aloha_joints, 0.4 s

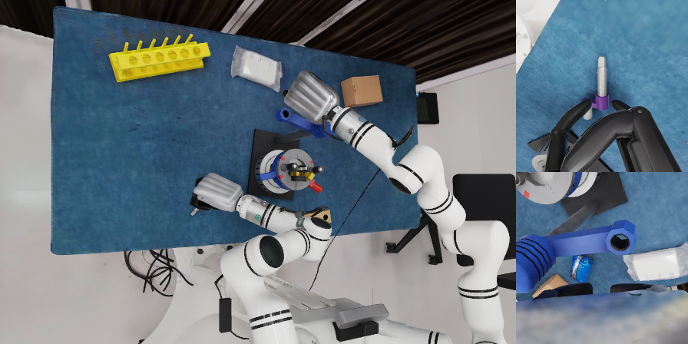R joints 96 -97 68 -44 64 43 153, 564 61 250, 9 -34 -93, 53 81 -25, 17, tips -10 99 115, -28 114 144, -26 72 85, -38 80 64, -56 81 57. L joints -74 -110 -34 -78 -39 111 66, 331 237 49, -6 -18 -98, 68 71 -18, 24, tips 23 96 111, 48 122 136, 41 79 83, 54 82 67, 68 86 54. Camera 345 507 967, 6 -42 -91, -1 -91 42
[-1.291, -1.924, -0.596, -1.361, -0.689, 1.937, 1.158, 0.25, 0.023, 0.096, 0.111, 0.048, 0.122, 0.136, 0.041, 0.079, 0.083, 0.054, 0.082, 0.067, 0.068, 0.086, 0.054, 1.668, -1.693, 1.186, -0.764, 1.115, 0.747, 2.669, 0.18, -0.010, 0.099, 0.115, -0.028, 0.114, 0.144, -0.026, 0.072, 0.085, -0.038, 0.080, 0.064, -0.056, 0.081, 0.057]

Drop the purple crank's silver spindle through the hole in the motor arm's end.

[-1.292, -1.982, -0.568, -1.276, -0.669, 1.886, 1.152, 0.31, 0.023, 0.097, 0.110, 0.048, 0.122, 0.136, 0.041, 0.079, 0.083, 0.054, 0.082, 0.067, 0.068, 0.086, 0.054, 1.668, -1.693, 1.186, -0.764, 1.115, 0.747, 2.668, 0.24, -0.010, 0.099, 0.114, -0.028, 0.114, 0.143, -0.026, 0.072, 0.085, -0.038, 0.080, 0.064, -0.056, 0.081, 0.057]
